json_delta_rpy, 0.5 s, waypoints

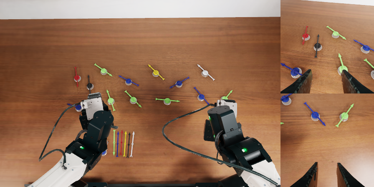R 219 -222 129, 56 -14 -82, -13 -99 8, 25. L 291 190 114, 86 16 -49, 18 -98 -1, 40. Camera 9 28 897, 38 1 -92, 0 -100 -1

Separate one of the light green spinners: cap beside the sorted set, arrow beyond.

{"right": {"position": {"x": 1.9, "y": 6.7, "z": -27.3}, "rotation": {"roll": 8.3, "pitch": 30.1, "yaw": -11.4}, "grip": 0.26}, "left": {"position": {"x": 43.9, "y": -38.2, "z": -22.4}, "rotation": {"roll": -1.7, "pitch": 11.4, "yaw": 10.3}}}
